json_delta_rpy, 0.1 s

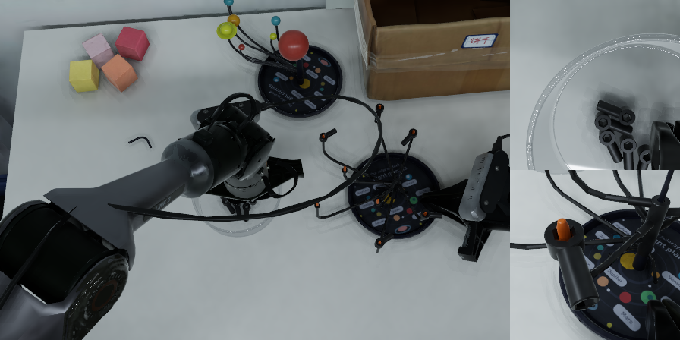R 355 -159 16, 31 79 -52, 93 -36 0, 0. L 374 83 22, 15 4 -99, 16 -99 -1, 5. Camera 20 -23 884, 40 11 -91, 2 -99 -11

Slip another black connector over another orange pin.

{"right": {"position": {"x": -0.4, "y": 0.2, "z": 0.0}}, "left": {"position": {"x": -2.3, "y": -5.3, "z": 18.4}, "rotation": {"roll": -0.1, "pitch": -0.7, "yaw": -3.6}, "grip": 0.00}}
